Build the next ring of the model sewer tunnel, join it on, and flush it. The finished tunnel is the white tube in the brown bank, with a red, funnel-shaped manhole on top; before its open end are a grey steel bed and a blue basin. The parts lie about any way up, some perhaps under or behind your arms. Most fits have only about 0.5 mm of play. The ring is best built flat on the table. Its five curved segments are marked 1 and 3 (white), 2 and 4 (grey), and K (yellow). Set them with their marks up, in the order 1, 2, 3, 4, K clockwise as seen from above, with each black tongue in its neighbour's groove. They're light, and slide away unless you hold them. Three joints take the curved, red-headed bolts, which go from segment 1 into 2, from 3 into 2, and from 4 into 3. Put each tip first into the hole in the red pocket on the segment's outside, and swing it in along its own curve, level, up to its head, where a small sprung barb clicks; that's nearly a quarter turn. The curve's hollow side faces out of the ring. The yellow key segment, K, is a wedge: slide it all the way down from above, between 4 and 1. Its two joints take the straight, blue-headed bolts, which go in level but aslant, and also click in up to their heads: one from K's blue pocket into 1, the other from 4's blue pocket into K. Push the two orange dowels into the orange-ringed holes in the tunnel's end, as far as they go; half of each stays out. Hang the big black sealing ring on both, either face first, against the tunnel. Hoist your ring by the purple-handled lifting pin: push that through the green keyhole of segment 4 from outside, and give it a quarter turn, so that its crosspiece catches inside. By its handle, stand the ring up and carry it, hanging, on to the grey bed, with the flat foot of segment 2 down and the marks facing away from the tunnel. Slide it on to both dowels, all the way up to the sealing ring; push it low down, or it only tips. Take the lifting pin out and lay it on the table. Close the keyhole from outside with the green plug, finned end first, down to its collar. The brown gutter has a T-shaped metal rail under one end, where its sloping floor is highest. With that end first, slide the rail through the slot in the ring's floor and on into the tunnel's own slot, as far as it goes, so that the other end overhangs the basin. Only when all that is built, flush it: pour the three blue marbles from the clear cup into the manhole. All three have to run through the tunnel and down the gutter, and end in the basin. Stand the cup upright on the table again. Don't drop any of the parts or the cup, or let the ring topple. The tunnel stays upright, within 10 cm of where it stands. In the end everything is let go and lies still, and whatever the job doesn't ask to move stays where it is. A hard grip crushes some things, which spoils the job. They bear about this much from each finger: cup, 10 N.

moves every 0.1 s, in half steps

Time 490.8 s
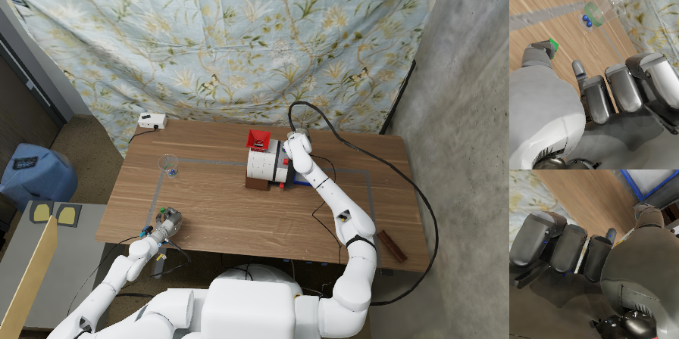C557 R551780454540591492487498401038e583737346 L401820397448525582586511551030e379740264

R498448506499500478500e486444529 L489520519
R503438510501500474500 L491516519
R510434503494502466500 L489518521
R500446506497500476500 L491514517
R488448509501502478500 L495510514
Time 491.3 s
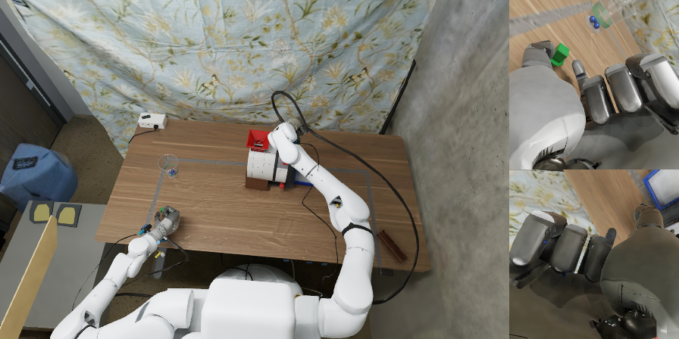C557 R551767455560580490487498401037e575724352 L398824400448525582585511551030e380743268

R488454505500504472500 L495512516
R484464505501502478500e465432518 L495510512
R484470509507504484500 L496504508
R482488509507506488500 L500502506
R470500504505504490500 L500504504
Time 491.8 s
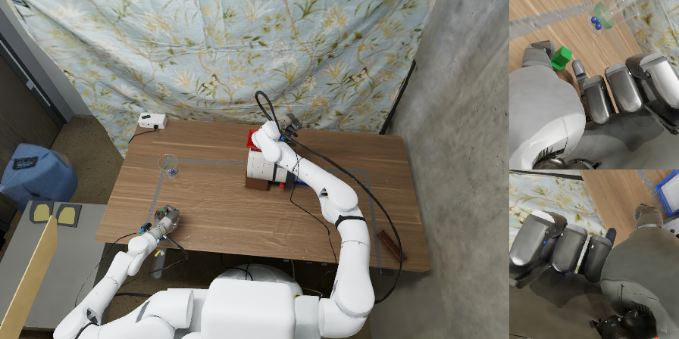C557 R545762456571570490484502401037e565715355 L397826402448525582586512551030e380745270

R474500501506504492500 L500504504
R484498503506506494500
R488498503504504494500
R488500501504504496500 L502502502
R488500501504504496500 L500502502
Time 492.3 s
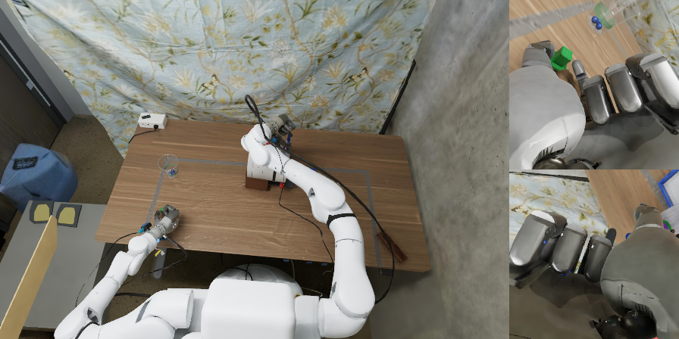C557 R540763456574566491482506402037e557714356 L397826403448525582586512550030e381745270

R488500503504504496500e470484500
R492498502e474482499 L500502502
R500490506 L500502502
R506492504
R504498502
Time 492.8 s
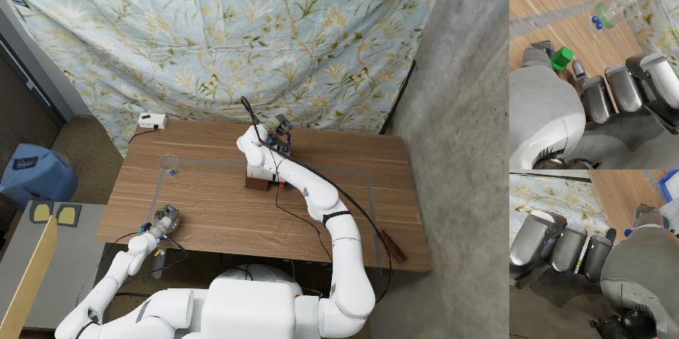C557 R538763456576565491481507402037e553712356 L397827403448525582586511550030e381746270

hold
R504498500
hold
hold
hold
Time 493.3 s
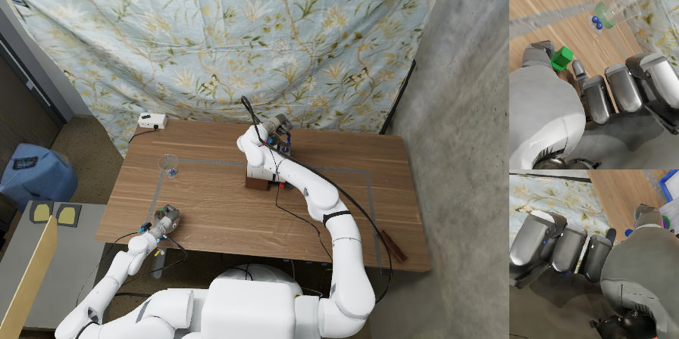C557 R538763456575565490481508402037e553712356 L397827403448525582586511550030e381746270

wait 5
R500506502 L500500500500500498500
R498512502
R494524502 L498500500502500498493
R490534501496498500500 L498498500502500498493
R492528500e480500497
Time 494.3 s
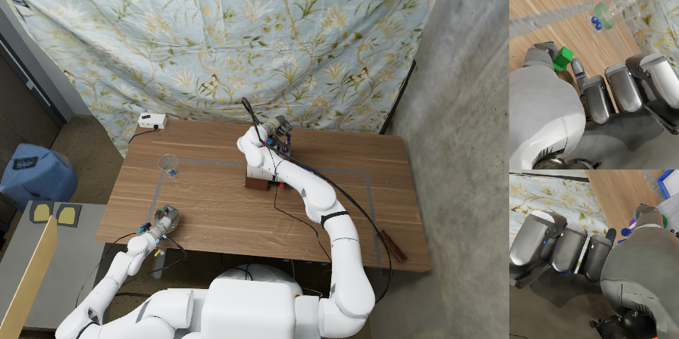C557 R538767457575566490481506402037e551713355 L397827403449525582586510550023e381746270

R494524500e482496497 L500500500500500500478
R498512504 L500500500500500500478
R498512504 L500500500500500500491
R498516500 L500500500500500500491
R498520498 L500500500500500500491
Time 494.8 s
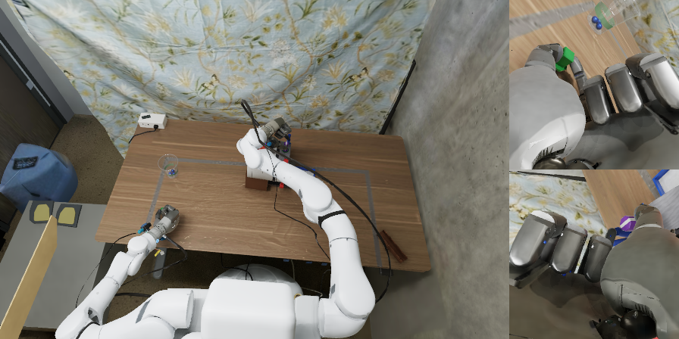C557 R537770457575565490481506402037e549713355 L397827403449525582586510550012e381746270

R498516498
R498516500e488496499
R498518500e486496499
R500504504
hold
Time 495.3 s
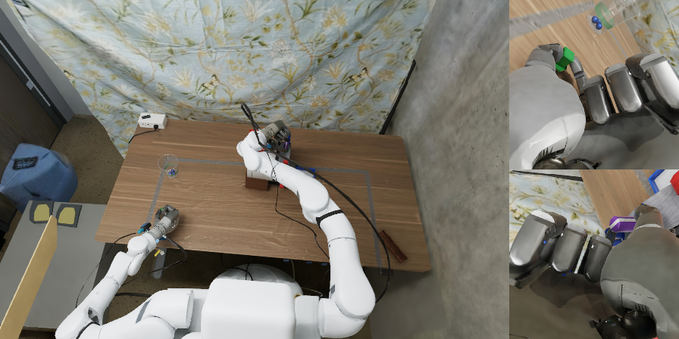C557 R537774457575565489481506402037e548713355 L397827403449525582586510550012e381746270

hold
hold
hold
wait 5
R500500500500500502465
R500500500500500502465
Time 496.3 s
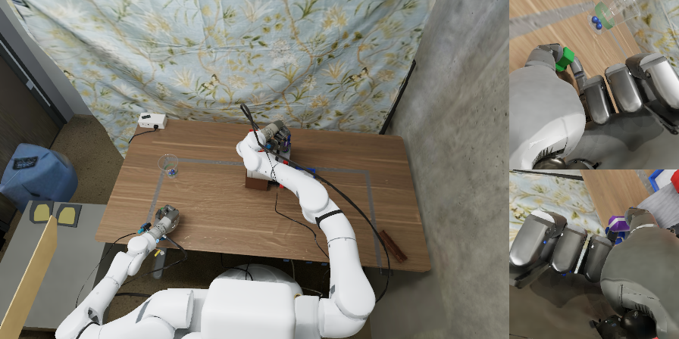C557 R537774457575565490481506402015e548713355 L397827403449525582586510550012e381746270

R502500500500500500489
R502500500500500500489
R502500500500500500489
R502500500500494500490
R500500500500486500490
R502500500500476500490
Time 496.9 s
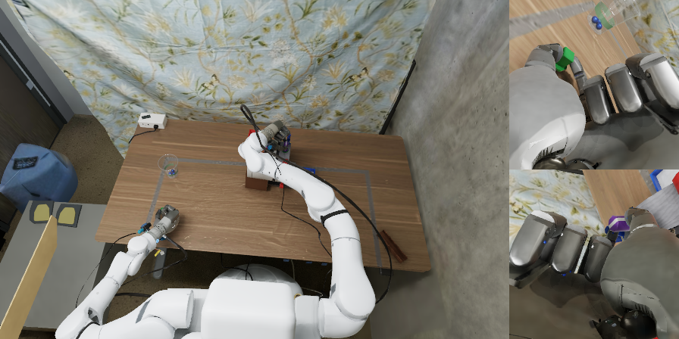C557 R537774457575566495488506401015e554712355 L397827403449525582586510550012e381746270

R502500500500470500490e582464505
R504500500500468500490e582460501
R506500498500466498490
R504500498500466500490
R506500498500466500490
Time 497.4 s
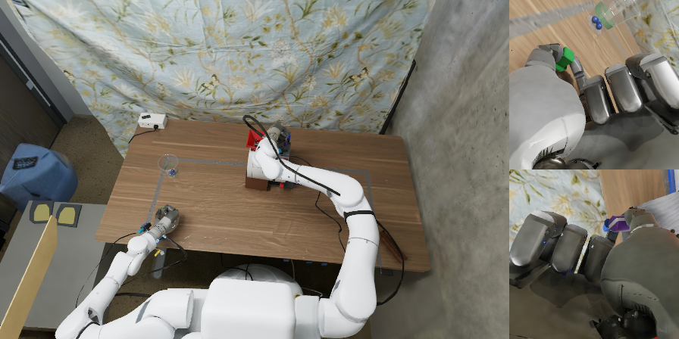C557 R536773458573566517516507402015e573706355 L397827403449525582586510550012e381746270

R506500498500466500490
R506502498500468500490
R506500498500468500490
R506500498500468498490
R506500498500466498490
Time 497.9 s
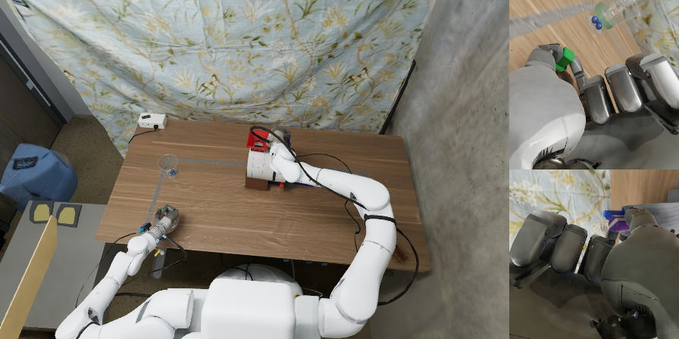C557 R536774458565566537544507411015e588702350 L397827403449525582586510550012e381746270

R506500498502468500490
R506500498502468500490
R506502498500468500490
R506500498500468500490
R506500500500468500490
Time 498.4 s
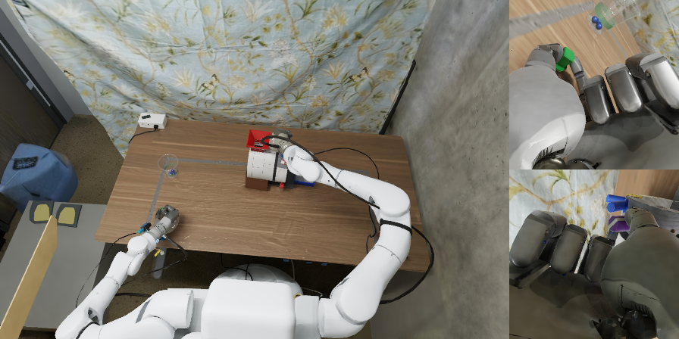C557 R536774458551566555568508427015e599700344 L397827403449525582586510550012e381746270

R506500500500468500490
R508500500500468500490
R508500500500468500490
R506500502500468498490
R506500502502468498490
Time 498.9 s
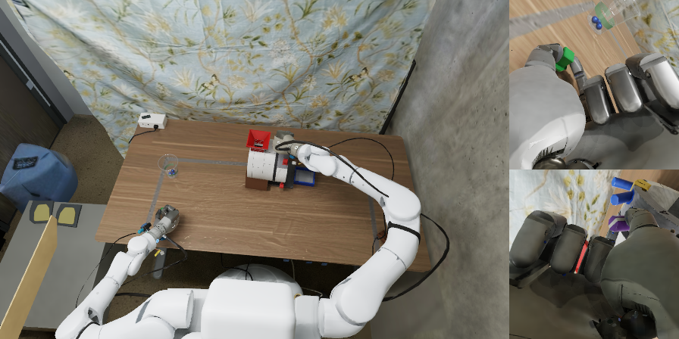C557 R536774457532566568587508451015e604698341 L397827403449525582586510550012e381746270

R506500502502468500490
R508502502500470500490
R508502504500470500490
R506502504500470500490
R506502504500470498490
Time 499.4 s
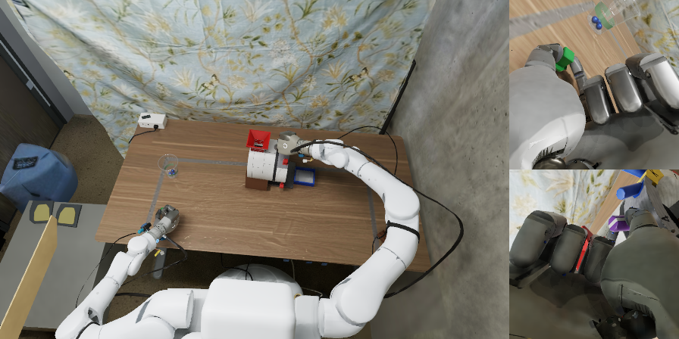C557 R537773457513565575596510475015e603698341 L397827403449525582586510550012e381746270

R504504504500482498490
R504506504
R502506500
R502506498
R502506498
R502506498
R502506498
R502504498
R502504498
R500504498
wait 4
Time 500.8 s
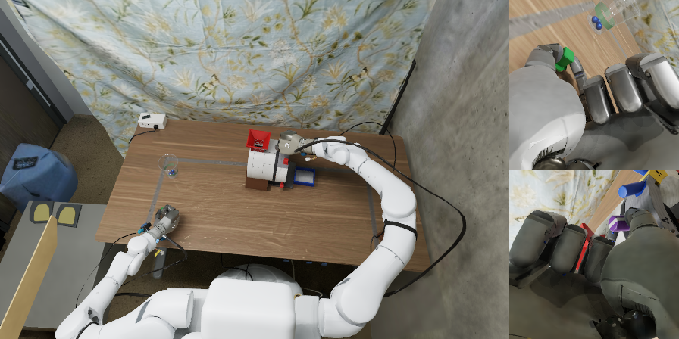C557 R537773458507565575598509483015e601698343 L397827403449525582586510550012e381746270

hold
hold
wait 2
R500496502500502500490
R500496502500506500490
R500494502
